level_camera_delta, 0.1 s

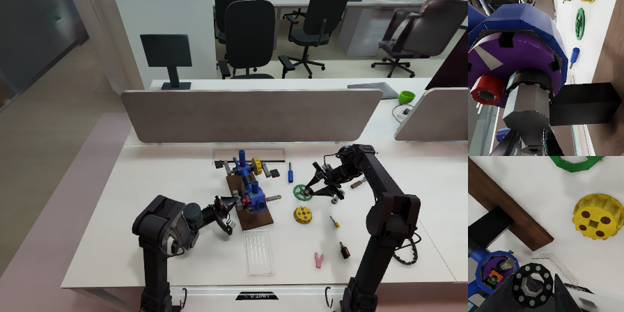R 299 737 493, -65 76 0, 62 53 -58, 35. L 14 765 468, 85 1 53, -3 100 3, 17. Camera 890, 0 74 67, 100 0 0

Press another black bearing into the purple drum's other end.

R495504506482514502465 L504491499503502499483
